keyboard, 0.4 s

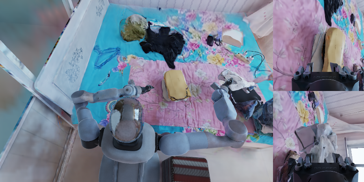R 799 1007 715, 65 31 69, 32 -94 12, 54. L 145 1057 653, 63 63 46, 66 -74 11, 46. Camera 1273, 1 86 51, 100 -2 0

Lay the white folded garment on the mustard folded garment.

R> a41 r12 w19 q3 x40
